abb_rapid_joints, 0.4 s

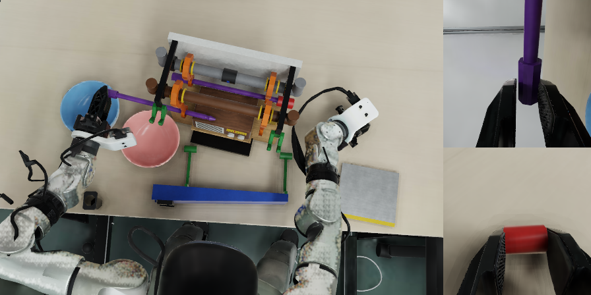R joints -69 -20 61 80 102 -2 -43, 436 -287 12, 54 -64 -55, -77 -64 0, 31. L joints -43 93 -68 -7 -4 8 36, 367 270 151, 99 -13 -3, -3 1 -100, 17. Camera 77 -5 940, 26 3 -97, 13 -99 0
T_ROB_R: MoveAbsJ [-69.2,-19.9,60.8,80.0,101.8,-2.4,-42.6], vmax, fine, tool0;
T_ROB_R: g_MoveTo 31.5;
T_ROB_L: MoveAbsJ [-42.5,93.0,-68.2,-6.9,-4.0,8.4,36.1], vmax, fine, tool0;
T_ROB_L: g_MoveTo 16.6;

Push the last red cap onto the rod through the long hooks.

T_ROB_R: g_MoveTo 18.9;
T_ROB_L: MoveAbsJ [-42.9,92.9,-68.0,-11.5,-4.0,13.0,36.3], vmax, fine, tool0;
T_ROB_L: g_MoveTo 1.1;
